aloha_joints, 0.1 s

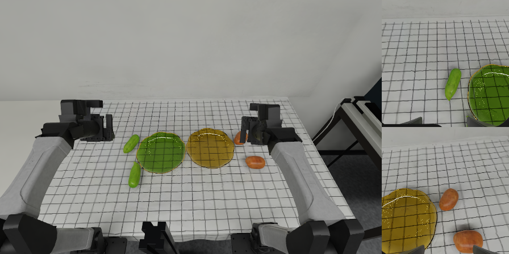R joints 1 74 71 -42 6 6, 336 -305 218, 71 -9 -70, -13 -99 1, 72. L joints 1 80 79 -45 2 2, 358 297 228, 70 -3 -71, -4 -100 0, 68. Camera -94 -44 810, 65 -2 -76, -3 -100 0
[0.009, 1.388, 1.381, -0.784, 0.032, 0.027, 0.92, 0.026, 1.286, 1.240, -0.733, 0.107, 0.101, 0.97]

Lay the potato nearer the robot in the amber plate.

[-0.014, 1.725, 1.532, -0.865, 0.114, 0.195, 0.84, 0.051, 1.444, 1.314, -0.865, 0.362, 0.497, 0.97]
